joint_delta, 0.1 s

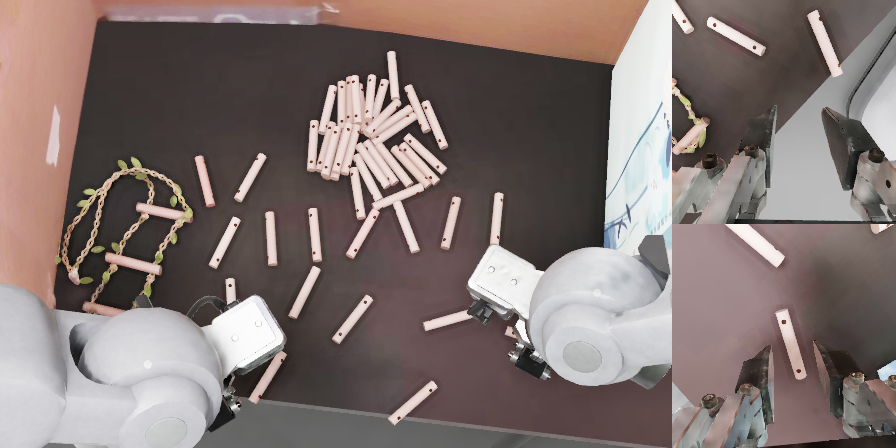R joints 34 42 -107 124 105 -41 43, 319 -195 39, 18 -6 -98, 80 -57 18, 30. L joints -38 -50 103 -131 -105 41 -43, 298 127 85, 21 -4 -98, -88 -45 -17, 31. Camera 105 27 1014, 34 -3 -94, -10 -100 0

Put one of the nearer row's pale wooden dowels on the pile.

R599602402444497498340501 L412426564555528505674499
